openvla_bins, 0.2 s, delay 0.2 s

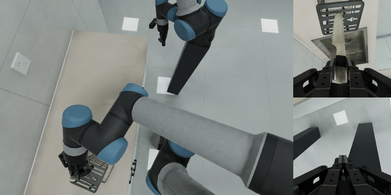R 124 -394 1100, 13 59 80, 42 -76 49, 1. L -265 284 567, -25 82 52, 91 38 -15, 19. Camera 1371, 0 -27 -96

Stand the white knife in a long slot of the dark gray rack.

128 128 128 128 128 128 0 129 131 139 128 128 128 0
